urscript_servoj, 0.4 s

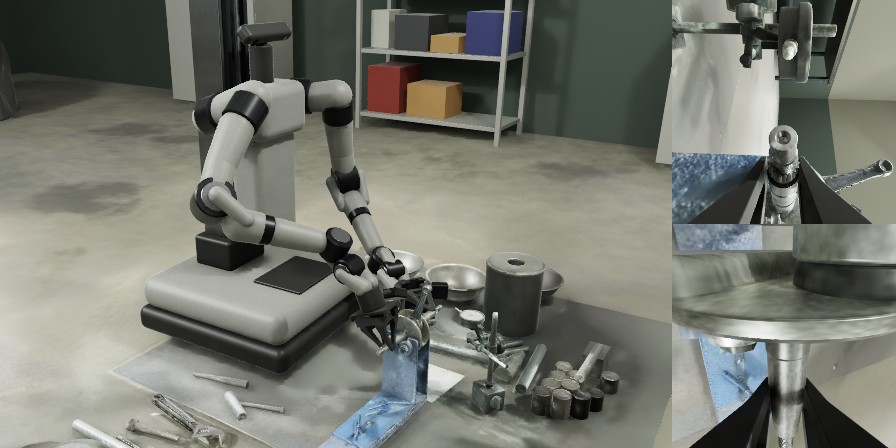R joints -18 48 -51 -109 -33 47 -37, 502 -199 193, 42 -3 -90, 90 -8 43, 18. L joints 3 23 -40 -80 104 -2 -29, 517 -5 193, 84 -55 -3, 3 0 100, 19. Torso joints 80. Base. Camera 1066 -1357 947, -49 80 -34, 86 52 0
servoj([-0.3161, 0.8431, -0.8844, -1.8950, -0.5750, 0.8133, -0.6466]) # right
rq_move(204) # right
servoj([0.0465, 0.4066, -0.6957, -1.4001, 1.8163, -0.0327, -0.5048]) # left
rq_move(201) # left
set_torso([0.080])
set_base([0.000, 0.000, 0.0000])

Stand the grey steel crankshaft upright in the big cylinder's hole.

servoj([-0.3156, 0.9036, -0.8998, -1.9913, -0.5435, 0.8659, -0.6548]) # right
rq_move(254) # right
servoj([0.0714, 0.4896, -0.7205, -1.5497, 1.8351, -0.0703, -0.4085]) # left
rq_move(255) # left
set_base([0.001, 0.000, 0.0005])
